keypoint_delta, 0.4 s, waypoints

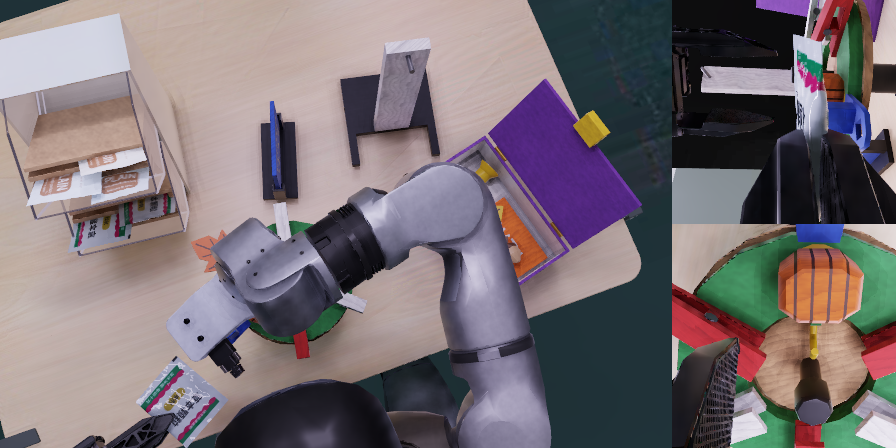R -78 806 83, -6 100 -7, -65 2 76, 48. L -170 822 -42, 81 6 59, -1 100 -8, 2. Camera 968, 0 98 20, 100 0 0

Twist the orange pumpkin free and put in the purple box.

R496500497503500499497500505 L501500500499497500499506500
